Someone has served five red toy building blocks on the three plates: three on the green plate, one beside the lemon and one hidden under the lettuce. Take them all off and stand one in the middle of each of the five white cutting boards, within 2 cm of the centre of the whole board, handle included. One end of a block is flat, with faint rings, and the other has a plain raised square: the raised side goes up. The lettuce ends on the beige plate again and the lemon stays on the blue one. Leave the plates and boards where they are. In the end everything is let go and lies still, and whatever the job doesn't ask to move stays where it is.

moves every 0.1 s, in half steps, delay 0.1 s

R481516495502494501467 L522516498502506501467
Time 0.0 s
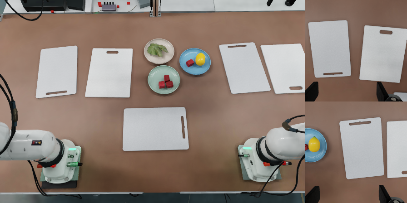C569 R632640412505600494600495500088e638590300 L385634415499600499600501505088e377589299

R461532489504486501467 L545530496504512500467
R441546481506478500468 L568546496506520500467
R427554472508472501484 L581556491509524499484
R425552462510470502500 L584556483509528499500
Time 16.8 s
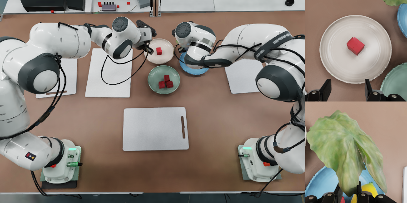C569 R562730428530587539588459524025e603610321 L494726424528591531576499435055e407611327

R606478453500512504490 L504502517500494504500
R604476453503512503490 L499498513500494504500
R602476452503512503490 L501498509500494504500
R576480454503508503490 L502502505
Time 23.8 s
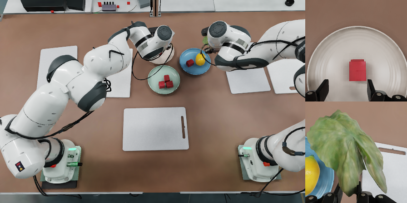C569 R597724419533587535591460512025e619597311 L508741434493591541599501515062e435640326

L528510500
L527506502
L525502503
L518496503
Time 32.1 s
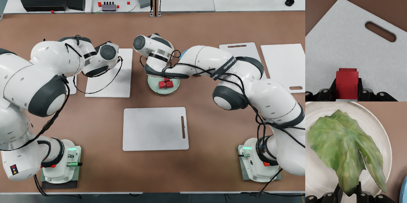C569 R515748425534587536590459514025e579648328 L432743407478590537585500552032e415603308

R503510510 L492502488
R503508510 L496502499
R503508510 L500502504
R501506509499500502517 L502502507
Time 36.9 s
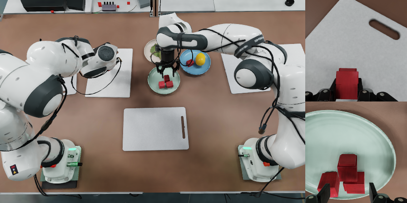C569 R524742386506586450599500513063e598638341 L431743405478591536585500552032e414602307

R500504504
R499504504
R499504504
R499504504
R499504504
R499504504
R499504504
R499504504
R499504504
R493508506498504499500 L499510497
R491510507498506499500 L501520496
R489520506498506499500 L503532499
R490530505498506499500 L503540503
R490536503 L502540507
R491542501 L502536511
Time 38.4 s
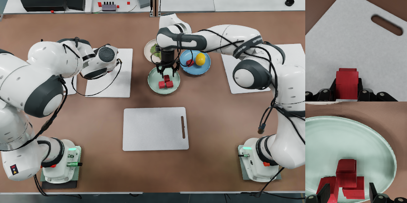C569 R524745386506586450599500512063e597641341 L431745403478591534585501553032e414602308

R491534501 L502530516
R491524501 L504524517
R490512503 L506518517
R490504503 L506516517
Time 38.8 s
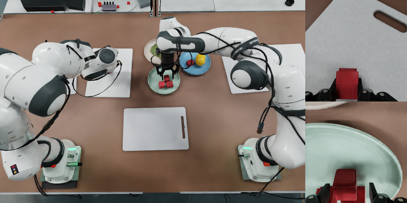C569 R524750386505586449599501511063e597643342 L431748403478591534585501553032e416604309

R490500503 L508516518
R491500501 L508516518
R491500501 L504514517504500500535
R491500501 L503512514502500501535
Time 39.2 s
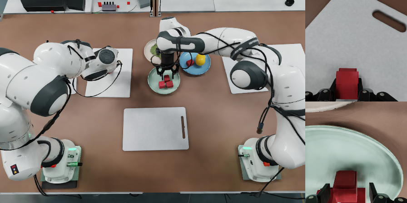C569 R524751386505586449599501511063e597644342 L431749403479591535585500552032e417604309

R494500500500502500460 L502476511502500501535
R496502500500502500460 L502440507502500501528
R498502499500502500460 L501436503500500500514
R500500500500502500460 L494438493486500492500
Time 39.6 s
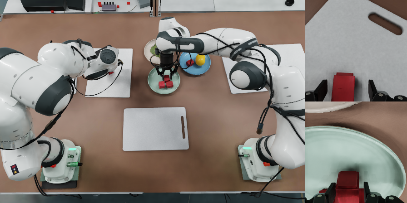C569 R523751387505586450599501511039e596644342 L432748406479591536585499552067e417605310

R500500500500502500468 L491448484471502487500
R499500497500502500468 L491458479459504480500
R499502497500500500468 L488460482454506476500
R501474498 L489460485454506474500
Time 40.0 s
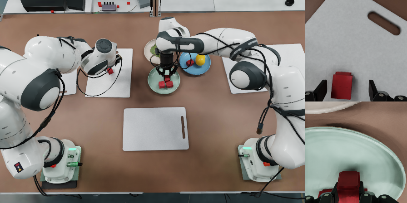C569 R523751387505586450599500511032e596644342 L433745406485596525584499554067e410602312

R501448498 L493464484454506474500
R499420491502502501490 L501468481458508475500
R501394481504502500490 L507472481461508478500
R503380469506502500490 L509476482467508481500
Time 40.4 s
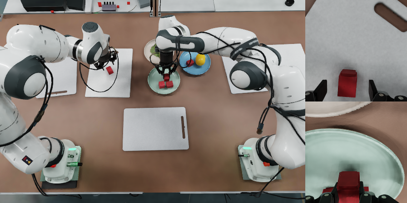C569 R522747388504587451600501510032e597642341 L431742406499600503583499555067e400601318

R504382446517504500490 L511480483463508479500
R506394425528508500490 L510484485460510476500
R507414406537510499490 L509488488454510474500
R515428390541512499490 L504488495454508474500
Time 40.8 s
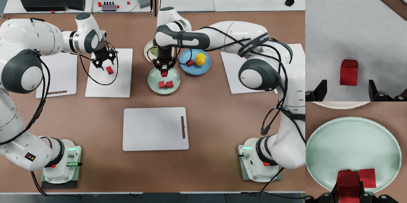C569 R517733387501592461600502507032e598630336 L432740404510598485584500555067e397603322

R524442383544512498490 L505488498453508471500
R532452384546512497490 L507488498453508471500
R537464390548510493490 L510488497454508469500
R537470394550510492490 L510486497454508469500
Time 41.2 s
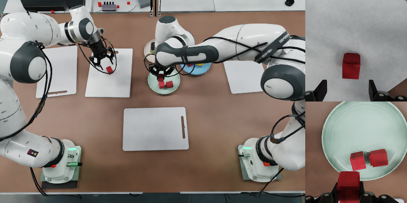C569 R511725373497598480600503499032e602611321 L431739403523590463584501555067e393610331

R534476397550510492490 L510486497454508469500
R530478402550510492490 L509484499454508469500
R529482404550510492490 L506500500463508475500
R526484407550510494490 L504518501474508479500
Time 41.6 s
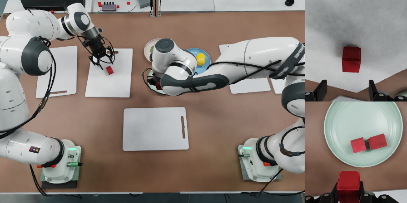C569 R510723359499600504600501493032e604601307 L431739403534576444584502554067e390620342

R522488410550510494490 L504518500484508485500
R520490411548510493490 L507504494491508490500
R518496415548510493490 L507488492494508493500
R517502419548508493490 L505474491497508497500
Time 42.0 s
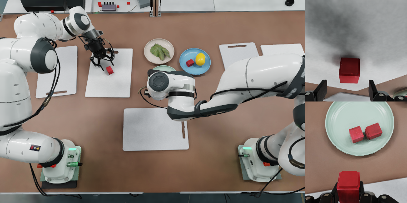C569 R507723345503596528599501486032e603597297 L431744404538569438584501554067e388630348

R519508424547510488490 L504470491497506497500
R516514427547510488490 L500474489497506497500
R509528433548510487490 L498480489
R501540438548510487490 L497486490
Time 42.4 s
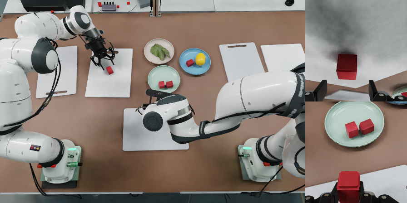C569 R507725332509587548598501479032e599598290 L432742404538568437585501552067e388631349

R493552446549510485490 L497492492
R487558452549510485490 L496494494
R487546473535506488490 L497498497
R485542479532506489490 L495500496
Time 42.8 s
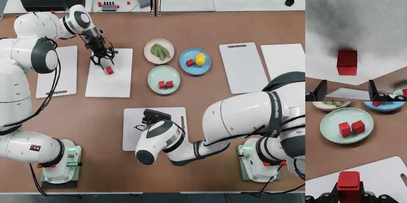C569 R507731321518574565596501473032e589605285 L433741404538567436586500551067e388630348

R487534489530504488490 L496502494
R489526489532504489490 L496502494
R491518490525502490490 L496502494
R491516490522500493490 L497502497
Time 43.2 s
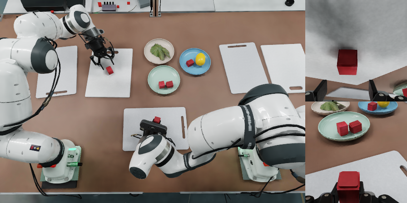C569 R506738316524564573595500469032e579613281 L432741403538567436586500551067e388630348

R493510495520500493490
R496506499517500494490
R498504499517500494490
R496504499517498494490
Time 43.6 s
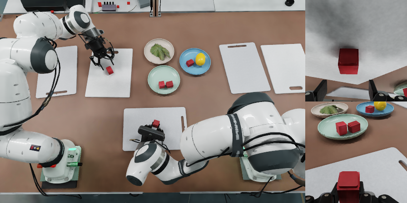C569 R505741313527559576594500467032e574619278 L432741403538567436586500551067e388630348

R496504499516498493490 L497502501
R497504497516498493490
R498502499513498494490e486522471
R499498504512498496490e492514476
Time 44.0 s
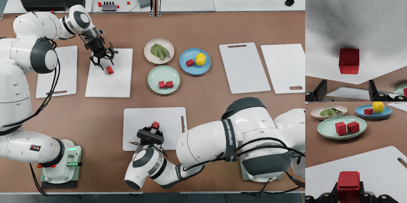C569 R504743312528555579594500466032e571623276 L432741403538567436586500551067e388630348

R502494505510498495490
R507492503506500496490
R511492504
R512490507
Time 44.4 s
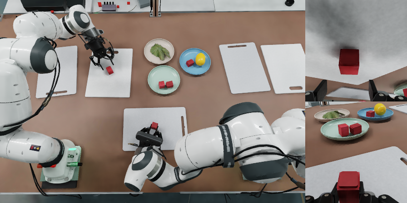C569 R503744312527552581594501467032e570625273 L432741403538567436586500552067e388630348

R511492504
R508494501
R506496500
R505498498
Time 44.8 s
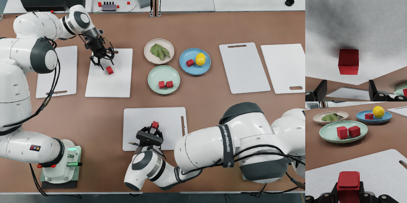C569 R503743313529550581594501466032e570625273 L432741403538567436586500551067e388629348

R503498497
R503500497
hold
hold
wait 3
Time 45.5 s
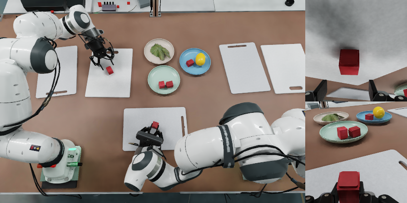C569 R504743312529550582594500467032e570625273 L432741403538567436586500551067e388630348

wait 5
R494510493 L501516503500504500500
R487522489 L501532503502506501500
R484534487 L503544503500506500500
R481544488 L505554504
R480546490 L505550504
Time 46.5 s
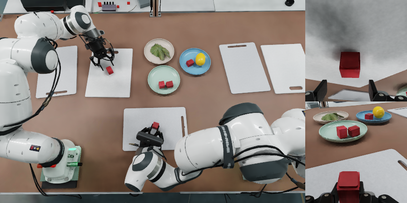C569 R504744311529550582594499467032e570626273 L432743402536568436587501549067e389630348

R479544494 L503542508
R478534496 L505530510
R480526496e488526482 L505520515
R480520496e490522481 L505514515
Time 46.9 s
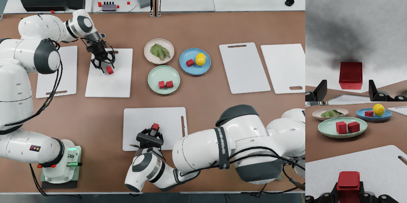C569 R504748311529550581594498467032e568628272 L432748401535568435587501549067e389632349

R479518498 L505512515
R479516498 L505514515
R481516499 L505514515
R480518501500500504535 L505514515501500498460
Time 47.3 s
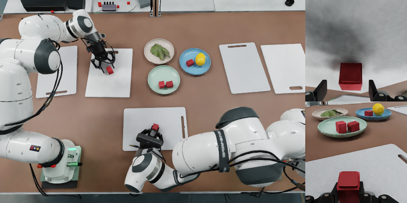C569 R504748310529550582594499467032e568629271 L432748402536568436587501549067e389633349

R482518502500500504535 L505510510501500498460
R486488503501498503535 L504506506499500497460
R492454505499498502528 L503500503499500497460
R496446505499498502515 L502496501498500499466
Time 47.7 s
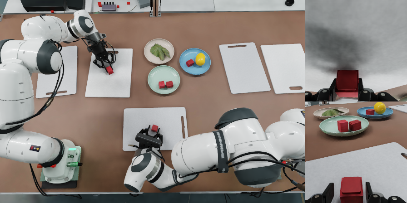C569 R502749311528550582594500467058e568629270 L432750403535568436587500549033e390635350

R506434517490484505500e552420505 L503496499500500500468
R516430530483472506500e578386520 L501496496498500499468
R528436543474460507500 L501476496498500499468
R542436551471452508500 L500454496
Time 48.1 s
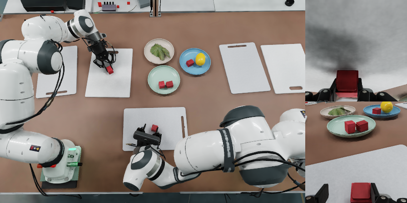C569 R498744312522555580596501473067e571624271 L432750404536568436587500548032e390635351

R551442556469448507500 L500440496505498504490
R557448557470446505500 L498432495514498508490
R558456555469446503500 L495442490526496516490
R558462550470446501500 L494460483536496525490
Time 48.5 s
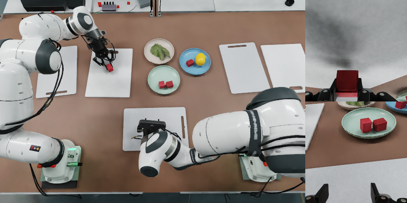C569 R500739321502568573600503494067e584609278 L433745406535570438588498548032e390632349

R555466547470446499500 L493476474542496529490
R552470544471448497500 L492484465545494533490
R551472541472448495500 L487490463545494533490
R549474540472446495500 L482490463545492533490
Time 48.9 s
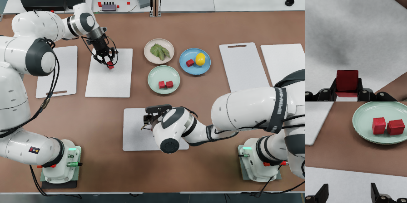C569 R503736329486580558598505518067e595600286 L434743408527585454588498547032e393620340

R547476540472446494500 L477490465546492531490
R548480538473446492500 L476490469546492531490
R546484531474452490500 L475488471547492529490
R539486515482464491500 L475486471534492522490
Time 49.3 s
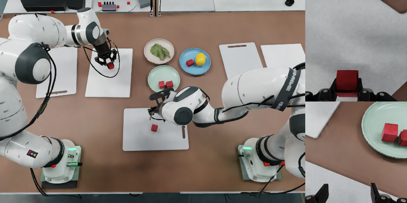C569 R507734338476588540591507541067e601597293 L435744407514596476588499547032e397609330

R536488506484468492500 L476486473535492520490
R531488491486474492500 L475486477523492513490
R532488495484470492500 L475486482530492516490
R533488498488474493500 L478486481521492512490
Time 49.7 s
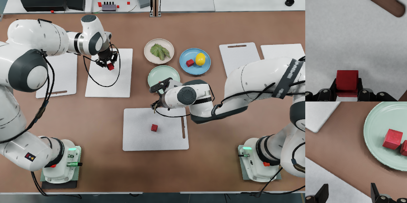C569 R508734343474593528584507553067e604597298 L434744406505600491588500547032e399604323

R539488511485468490500 L479486481530490516490
R544490519482462486500 L482486480536492518490
R546494526478454481500 L481484482543492523490
R541494533476450478500 L486484475545492522490
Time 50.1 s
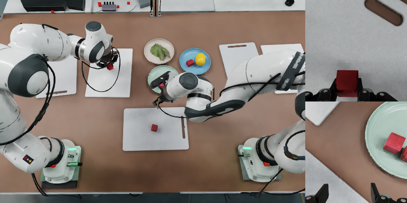C569 R512734347475596516576509565067e608597303 L433745407495600507588502548032e402603319

R530496539476450478500 L489484474546492520490
R519502540475450477500 L490484475546492520490
R511508537475450477500 L490486477547492518490
R508512535475450475500 L490490481547492518490
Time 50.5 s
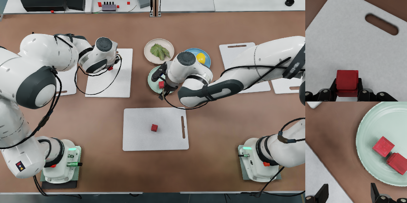C569 R519732355485599501559508580067e613598310 L432743407480593530587503549032e410602311

R505512536475450475500 L492498486547494518490
R506510539478450474500 L491504490546494520490
R512510547481450471500 L491506496546494520490
R517512556486450469500 L489504500534496513490
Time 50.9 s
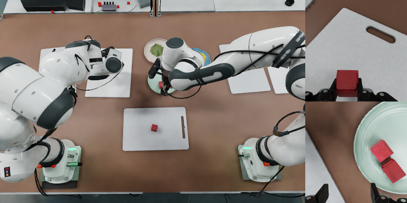C569 R521733360499599487540513591067e610605319 L432742404469581549586502550032e424605300

R517514560489450468500 L488502504521496506490
R517516562492450467500 L484498507511496500490
R517518562494450466500 L481490510505496493490
R515518562496450466500 L486484509502494490490
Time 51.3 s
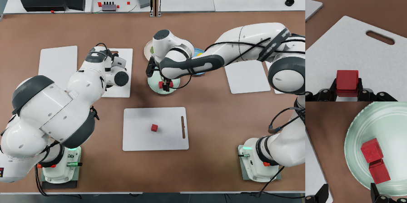C569 R524734367517597481520515597067e605614327 L433745404463573558586503550032e436614291

R514518559498454467500 L489484506502494490490
R512514552499462474500 L490490498501496492490
R509514544501474481500 L495496490498498495490
R510514536503482486500 L499500485
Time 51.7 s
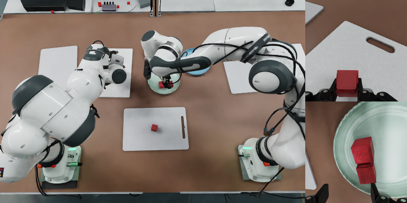C569 R526738373534593483502517598067e597624331 L431743407464572559586500552032e436614291

R513512533504486489500 L500502483
R514510529506488490500 L501502486
R513508527505490491500 L502502490
R512506524505490491500 L503502493
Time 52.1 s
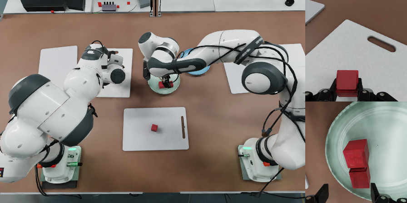C569 R526741376537592484498518598067e594629332 L431742405465574558585499552032e435612291

R512506524505490491500
R513502522505490491500
R512498520505492491500
R511494517505494493500 L497498503
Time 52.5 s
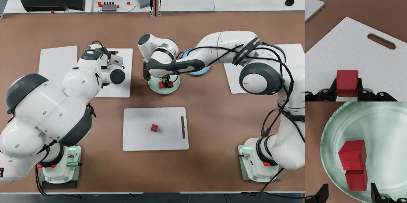C569 R526743377538591485496518598067e594630333 L431743404466574558585499552032e434612291

R509492516505494493500 L496498505
R511490517505494493500 L496498505
R511490517505494493500 L499498504
R506492513504494495500 L500498504
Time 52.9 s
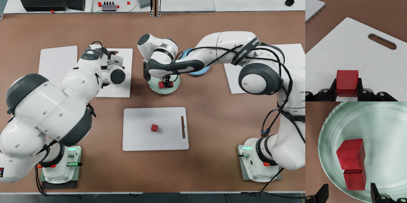C569 R527743378540591486496517598067e593631333 L431743404465574558585499552032e434612291

R502496507 L500498504
L500498504
L502498505
L502498505
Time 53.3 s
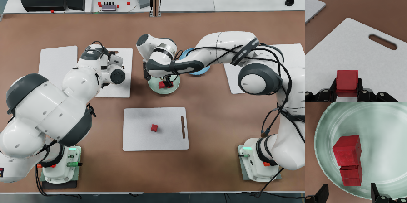C569 R528742379542590489494516599067e593631333 L431743404465574558585500552032e434612291

L502498505
L501500503
L501500503
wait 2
R503514499499494502500
R505526498500486500500
R506540496500486500500 L499512504
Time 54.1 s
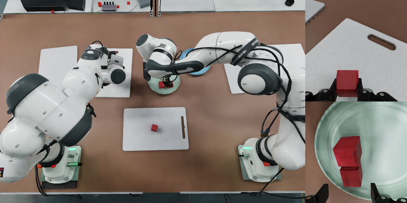C569 R528743379542590489492516598067e593632333 L431742405465574558586500552032e434612291

R505548493499490502500 L500522506
R503542493 L499534508
R500534494 L501544509
R501520496 L502542511
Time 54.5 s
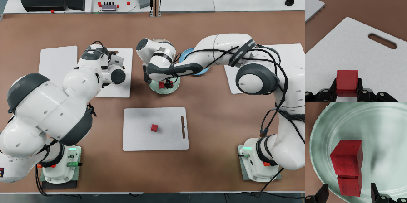C569 R528748379543590490488517598067e592634334 L431744404465574557586501552032e434612292

R501512498 L505538510
R501506498 L505530510
R501506498 L505524508502498494490
R501506498 L506520507503496493490
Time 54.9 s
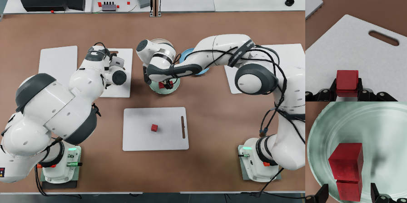C569 R528750378543590490488517598067e592635334 L430747405464574557586503551032e437615293

R501508498 L505518504503496493490
R503506497502500501460 L505518504503496493490
R507502498502500501460 L506518502503496493490
R506500500502500501460 L503516503502496494535
